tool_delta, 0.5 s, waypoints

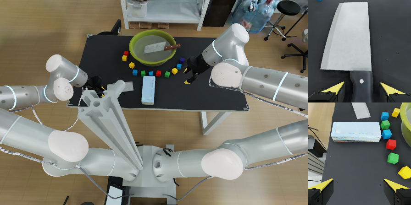R 201 786 583, -50 86 1, 2 1 100, 69. L -345 942 566, 43 90 9, 21 0 -98, 50. Camera 959, 1 89 46, 100 -1 0

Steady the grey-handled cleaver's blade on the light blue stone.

R500500500500500500501 L499499500501500500450
